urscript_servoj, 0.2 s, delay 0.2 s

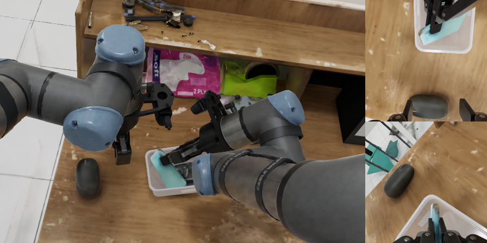R joints -73 -117 -118 -23 134 -25, 512 -55 66, -7 71 -70, 71 -46 -54, 9. L joints -100 -99 -110 -60 90 64, 481 53 140, 0 0 -100, -96 -28 0, 62. Camera -3 -6 952, 57 -7 -82, 6 -99 13
servoj([-1.2683, -2.0463, -2.0660, -0.4014, 2.3426, -0.4416]) # right
rq_move(228) # right
servoj([-1.7408, -1.7357, -1.9211, -1.0546, 1.5734, 1.1126]) # left
rq_move(73) # left

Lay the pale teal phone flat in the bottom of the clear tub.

servoj([-1.3146, -1.9003, -2.1244, -0.3657, 2.2992, -0.1403]) # right
rq_move(255) # right
rq_move(76) # left
